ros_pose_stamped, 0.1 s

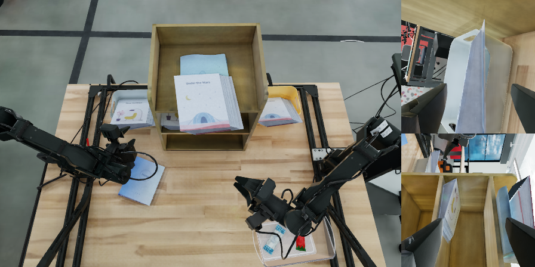R -111 -93 264, 60 80 -5, 4 4 100, 55. L 101 273 128, 84 -39 -39, -48 -17 -86, 55. Camera -304 10 1029, 41 1 -91, 0 -100 -1
right_pose: {position: {x: -0.1110, y: -0.0930, z: 0.2638}, orientation: {x: 0.232, y: 0.687, z: 0.654, w: 0.215}}
right_gripper: {position: 0.0547}
left_pose: {position: {x: 0.1011, y: 0.2733, z: 0.1282}, orientation: {x: -0.568, y: 0.609, z: -0.513, w: 0.210}}
left_gripper: {position: 0.0546}

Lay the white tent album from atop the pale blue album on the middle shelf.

right_pose: {position: {x: -0.0562, y: -0.0575, z: 0.3286}, orientation: {x: 0.271, y: 0.657, z: 0.660, w: 0.244}}
right_gripper: {position: 0.0550}
left_pose: {position: {x: 0.1012, y: 0.2733, z: 0.1282}, orientation: {x: -0.568, y: 0.609, z: -0.513, w: 0.210}}
left_gripper: {position: 0.0547}
